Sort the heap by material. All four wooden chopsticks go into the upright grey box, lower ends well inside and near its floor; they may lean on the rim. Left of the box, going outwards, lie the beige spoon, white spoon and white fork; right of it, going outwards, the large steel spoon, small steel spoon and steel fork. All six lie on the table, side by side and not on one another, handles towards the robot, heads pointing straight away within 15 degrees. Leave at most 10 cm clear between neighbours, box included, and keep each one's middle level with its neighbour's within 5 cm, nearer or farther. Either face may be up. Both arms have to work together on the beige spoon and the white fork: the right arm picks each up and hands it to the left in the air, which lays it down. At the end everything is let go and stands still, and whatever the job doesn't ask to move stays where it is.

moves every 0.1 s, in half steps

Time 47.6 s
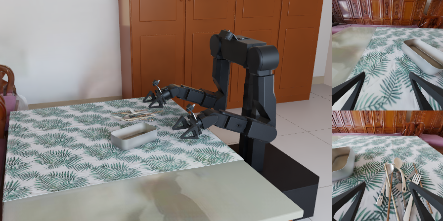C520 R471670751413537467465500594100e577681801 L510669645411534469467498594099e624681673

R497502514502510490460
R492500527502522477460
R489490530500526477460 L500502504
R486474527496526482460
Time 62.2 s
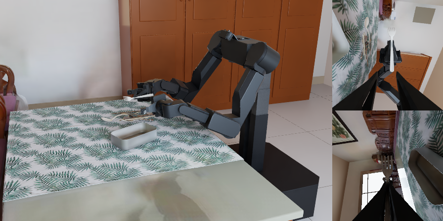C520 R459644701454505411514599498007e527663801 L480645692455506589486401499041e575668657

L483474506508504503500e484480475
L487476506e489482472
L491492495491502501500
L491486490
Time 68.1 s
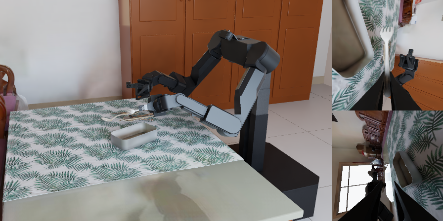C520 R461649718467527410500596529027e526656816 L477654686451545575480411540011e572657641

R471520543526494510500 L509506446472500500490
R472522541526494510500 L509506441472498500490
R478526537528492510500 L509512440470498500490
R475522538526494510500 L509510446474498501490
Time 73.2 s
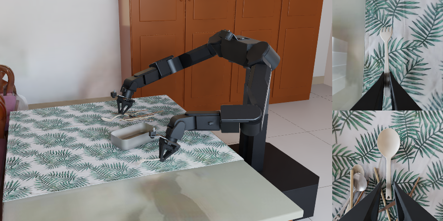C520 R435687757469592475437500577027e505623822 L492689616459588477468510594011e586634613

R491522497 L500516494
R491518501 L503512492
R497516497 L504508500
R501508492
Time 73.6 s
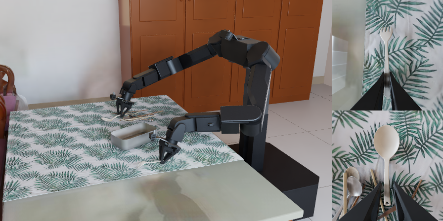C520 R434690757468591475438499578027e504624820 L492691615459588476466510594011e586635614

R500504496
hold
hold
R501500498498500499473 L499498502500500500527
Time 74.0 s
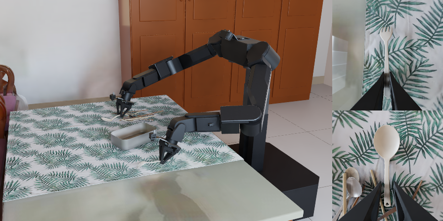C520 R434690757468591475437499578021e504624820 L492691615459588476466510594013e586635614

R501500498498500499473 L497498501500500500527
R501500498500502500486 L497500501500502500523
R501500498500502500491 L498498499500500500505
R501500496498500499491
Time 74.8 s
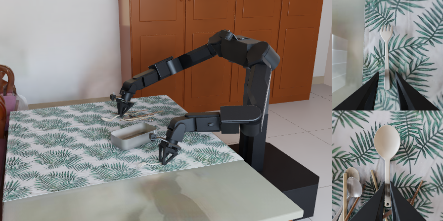C520 R434690757469592475437499578011e504624820 L494691616462589477466510594037e586634613

R500470500 L495438496
R500448496 L500408489497502509500
R500430504 L515392495498500506500
R500406504 L523368500497502508500
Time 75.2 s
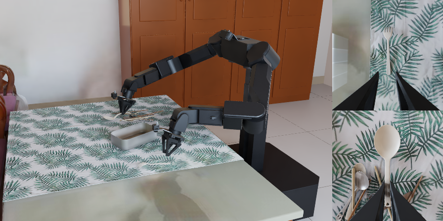C520 R437686757471593477437500578011e505623822 L498679617464590477467510594037e589630610

R500392500495500507491 L522356504497502509500
R498422495495498507491 L509398503497502509500
R496454492496496505491 L496444499497502509500
R497480497 L494480493
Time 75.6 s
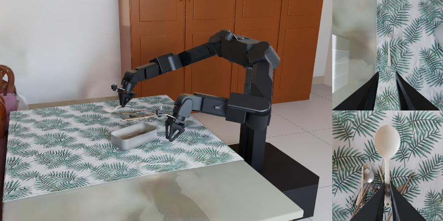C520 R437676757469592476438499578011e505619825 L500665619461589477468510594037e592624607

R496482499 L496484492
R495482496 L496484492
R494480498 L496484494
R494482498 L496486494
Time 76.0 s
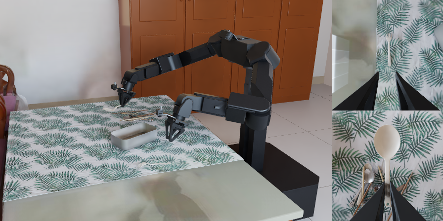C520 R437675757469592476438500578011e505619825 L500665619461589477468510594037e592624607

R497488501 L496486494
R499496502 L498488495
R499498504 L499492497
L501496498
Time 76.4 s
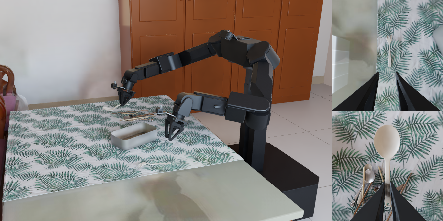C520 R437674757469592475437499578011e505618825 L500664618460589477467510594037e591623607

hold
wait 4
R515488478486502491491 L490494522514498507500
R529478455473502481491 L482488542529496515500
R535474440469500480491 L480490561537498516500
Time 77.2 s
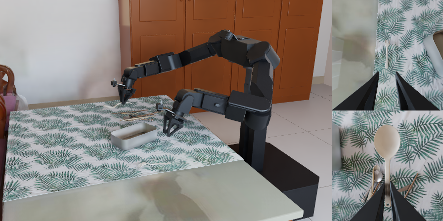C520 R439669752475590464439514578011e505619825 L497658620453587484464497593037e592624607

R541482436470500478491 L483506575539500514500
R546490434470500476491 L489518577538500512500
R550492429470498476491 L491514571538500512500e501546522
R547486430468498476491 L487506570540500513500e500548523
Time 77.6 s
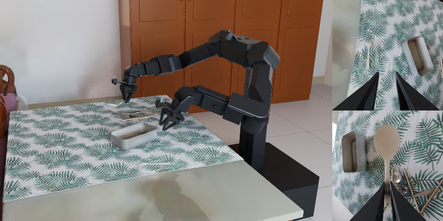C520 R445665743486584448444537574011e506622825 L493656631443582503465472589037e591630610

R546486432468500476491 L487506565538498512500
R544486433470500476491 L486510572538498512500
R547486430468498476491 L488512572538500512500
R546484432468498476491 L488508572540500513500
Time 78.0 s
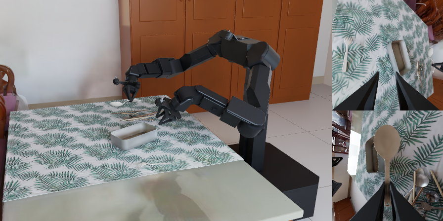C520 R453659730500569428455564562011e507628821 L488652643432570523468445577037e590641616

R546486434468500476491 L489508566540498513500
R546486434468500476491 L489508571540498513500
R548486432468500476491 L489508571540498513500
R548484432468500476491 L489508571540500513500
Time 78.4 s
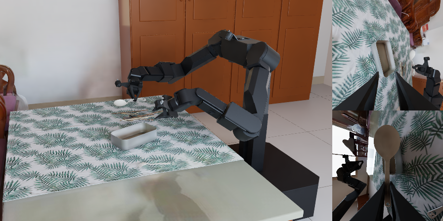C520 R460653718509550414468583545011e509635817 L484648654424554537475424560037e589652625

R548484434468498476491 L488506568540498513500
R548484434468498476491 L489508566540498513500
R548484434468500476491 L490506569540500513500
R549484435468500476491 L490508567541498511500
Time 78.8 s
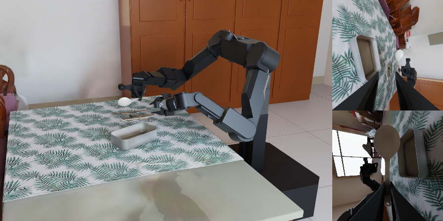C520 R467648707514528405483595525011e511644811 L480645665418533546484409538037e587662638

R547484436470500476491 L489510564539498510500e497560595
R533494457482498485491 L496516545526500505500e502542569
R530494464484498486491e529548457 L496518541525500503500
R527492467482500485491e536554454 L495518530522498504500
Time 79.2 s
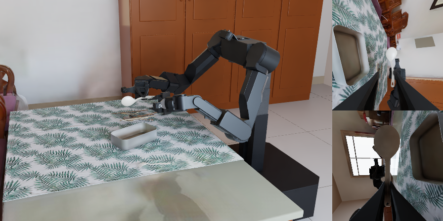C520 R471644699515511402494599511011e515651804 L478641672415518549493403523037e585669649

R532492459480500484491 L494520538526500503500
R530502464487498489491 L498526540522502499500
R514502484493500495491 L499526527518500498500
R508506495e518522481 L499520525517500500500
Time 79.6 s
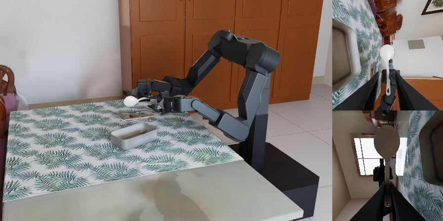C520 R474642695516504401499600503011e519656798 L476640677414509550497401513037e585672656

R508508496e518522481 L499522527517500500500
R510508491 L500526528515500499500
R512510490 L502526524516500497500
R508510495 L501526526516502497500
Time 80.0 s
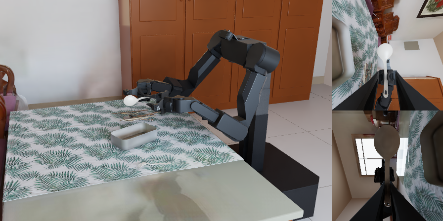C520 R474642695515502401499600502011e520658797 L475639679413503550500400506037e584673661

R508510495 L499524525513500499500
R507506494e509512486 L501526520510500495500
R504502495e509510488 L505528515508502495500
R503496499 L505526508506502496500
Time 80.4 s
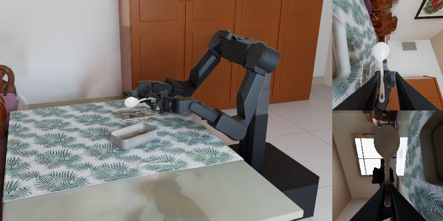C520 R476643693516503401500600503011e521660795 L474639681413500550502400503037e584674664

R499498504 L505528508507502494500
R499500504 L505530510507502494500
R497502503 L505528510504502495500
L505524508504500495500
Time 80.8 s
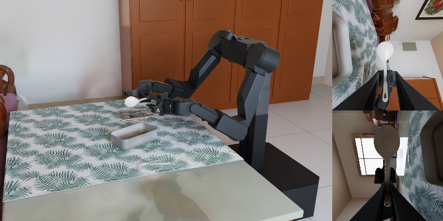C520 R476643694516502401500600502011e521660795 L475641681413500550500400501037e585675664

L502510505
L500500506
hold
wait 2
L481500512
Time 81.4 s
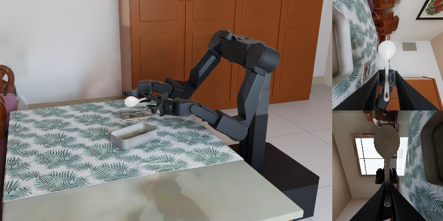C520 R476643694516502401500600502011e522660795 L475643682413500550499400500037e585675665

L465502521
L465502519
L465490519
L464482512
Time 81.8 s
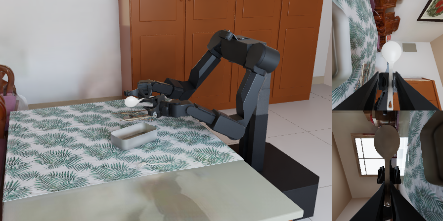C520 R476643694516502401500600502011e522660795 L470645685413501550498400497037e582675668

L465482515e467482486
L474486514e475484482
L481488510
L481488499
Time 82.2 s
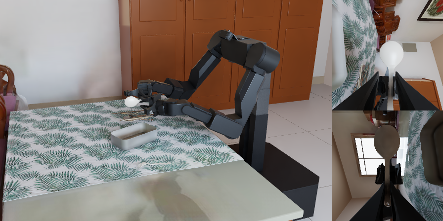C520 R476643694516502401500600502011e522660795 L466645688413501550498400498037e579673667

L478486501
L477484504
L478484507
L483484506e482486480
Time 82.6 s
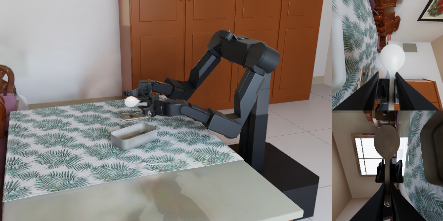C520 R476643694516502401500600502011e522660795 L464646688413501549498400498037e578673667

L486482508e483488481
L491486501495502502500
L493486489495500502463
L493486489495500502463
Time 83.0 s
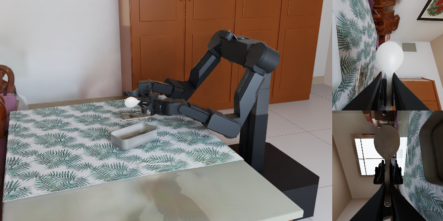C520 R476643694516503401500600503011e522660795 L463645691414500550499400497023e577672666

L493488489495500502477
R501496498 L495492490497498501486
R501496498 L495494492497498501486
L496494494497500501486
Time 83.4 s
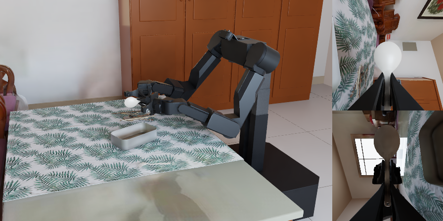C520 R475644694515503401500600503011e522660795 L463644691414500551499400498014e576671665

L496494494
L498496493
L498498493
L498498493
L498500493
L498500493
L498500493
L498500493
L498500493
L498500493
L498500493
L498500493
L498500493
R502500501500498500518 L498500493
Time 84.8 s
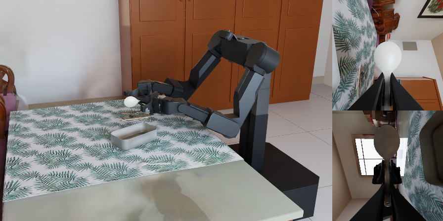C520 R475643694515502401500600502011e522660795 L463643691414500552499400499014e576671665

R502500501500498500518 L498500493
R503500499500500500515 L498500493
L502500505
L504502512
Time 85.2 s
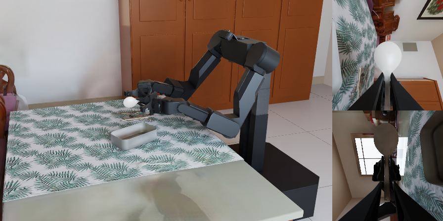C520 R476643694516502401500600502027e522660796 L462643688413501550499400500014e575670664

L504502512
L503502510
R495500530502500501500 L504504508
R491502560 L502504507
R484504577506502502500 L502502505
R477516581519508507500 L502514488486502493490
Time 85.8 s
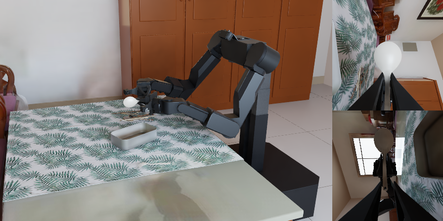C520 R474645704515507401499600507027e522658802 L462644689414502551498400500014e575670663

R482518572529508513500 L505528470471502487490
R492508546519504511500 L503518469476502491490
R493512542521502512500 L500502460474502495490
R494522547529502515500 L500508464467504490490
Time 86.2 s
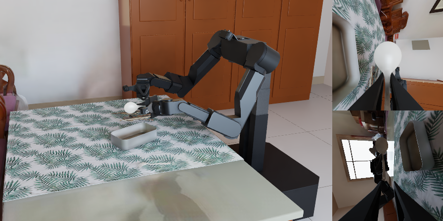C520 R471648713511521403495598520027e522655811 L463649685415515551491401514014e576668657

R487526565538504518500 L502518454459504485490
R476518576540508519500 L503518446458502487490
R481514568535506519500 L501516451460504487490
R488516562535504519500 L502522454461506486490
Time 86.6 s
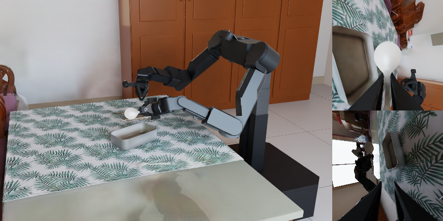C520 R467654727503546411486588545027e520647823 L465655677420538546481410540014e574661645

R485522565536504518500 L502524449461504486490
R484518567536504518500 L501526445459502483490
R481518568536506518500 L500528447459502483490
R484520567536506518500 L500524447461504484490
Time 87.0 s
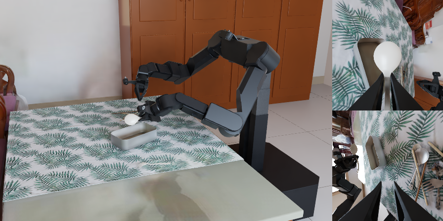C520 R463660742491569428479569569027e519638832 L466662668428560535473429565014e571651635

R484520567536506518500 L501526445461504484490
R484520567537504516500 L502528441459502483490
R484520567537504516500 L502528441459502483490
R482520566536506518500 L502526443461502484490
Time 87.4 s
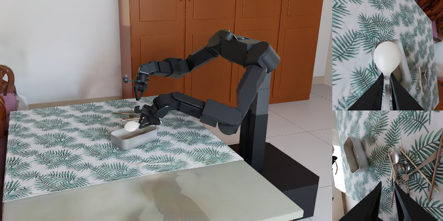C520 R460665756480584449477546585027e519631838 L467668660437575520468452582014e568643629

R484520567537506516500 L502526441461502484490
R484520567537504516500 L503526439459502483490
R482518566537504516500 L503528439459500483490
R483522568537506516500 L503526439461500484490e481470495
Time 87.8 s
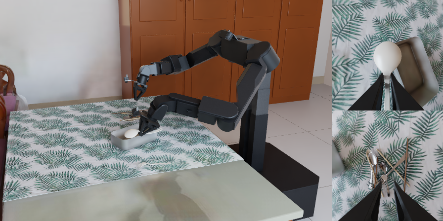C520 R456670770468591473477520595027e519625841 L468674651446584499466479592014e564636627

R485524558533506514500 L504528444464502482490
R489524547530504511500 L504528455469500485490
R489518534523502508500 L499518463474500490490
R488520521511502504500 L498512476487500495490
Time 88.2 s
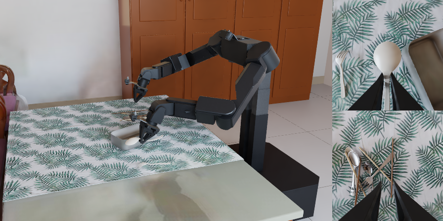C520 R455675777462592490478502597027e518623841 L469680644455588484466500594014e562633627

R486522516 L496512482494500498490
R486526514 L496512488
R490524509 L499514491
R495526507 L500516494
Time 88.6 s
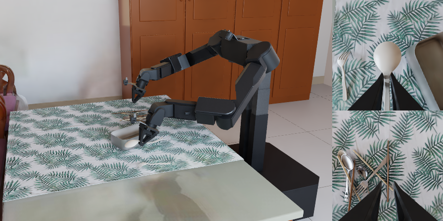C520 R452677779460591492480500598027e518624841 L468682642454587482466501594014e562633627

R499528502 L501516496
R500528500 L502518494
R497528501 L504520495
R499524502 L506520496
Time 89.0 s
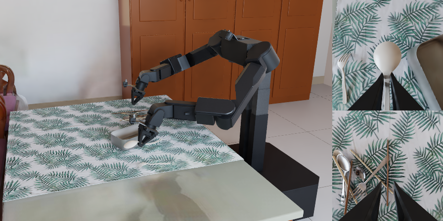C520 R451680779460591492480500598027e518625840 L467682641454587482466502594014e561633627

R501518503 L507518498
R502512501 L508518501
R502512501 L508516501
R502510501 L508516501
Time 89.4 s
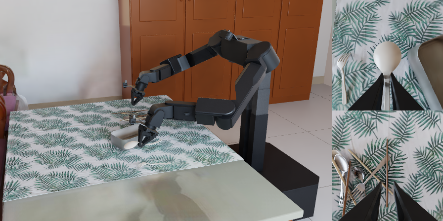C520 R451681780460591492480500598027e518625840 L468683641454587482466502594014e561633627

R503508499 L506512500
R503506499 L504506500
hold
hold
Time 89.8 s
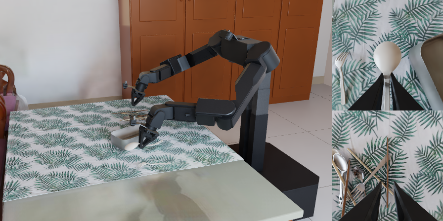C520 R451682779460592492480500598027e518626840 L468684641455587482466502594014e562634628

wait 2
R494530500500500500506 L502518507496496500490
R486558497500502500506 L501538513495492502490
R494552500 L504536518
R497534501501502498493 L506532513
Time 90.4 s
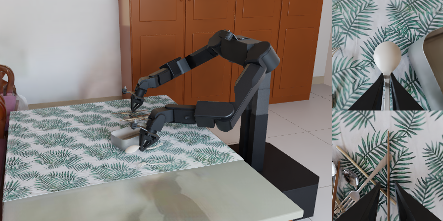C520 R450690779461592492480500598031e518630837 L469690644455587480464502593014e561637630

R489518502499500502493 L500518496
R490518505 L499510491
R496514500 L501508498
R496504499
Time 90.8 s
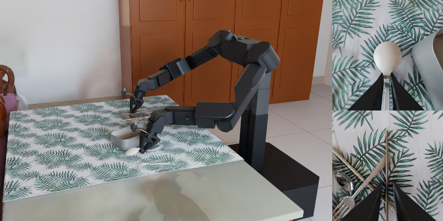C520 R449693779460591493480499598025e518631836 L469692642455587479463503593014e561638630

R498502499
hold
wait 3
R498502499500502500476 L500498500498500499527
R498502499500502500476 L500498500497500501527
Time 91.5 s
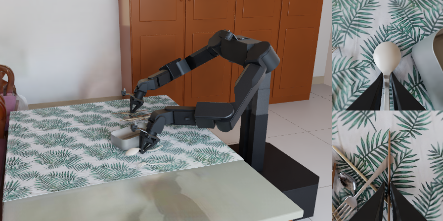C520 R448693778460591492479500598007e518631836 L469692642455587479463504593026e561638631

R500500506502502501489 L497498501499502502523
R502500507 L499500502500502500505
R502500505
hold
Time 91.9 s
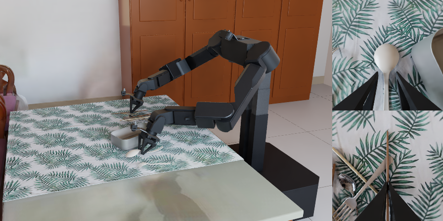C520 R448693778460591492480500598004e518631836 L469692643454586478463504593040e561638631

hold
R503482499 L503468499
R503466499 L503436497
R505440498 L507398498
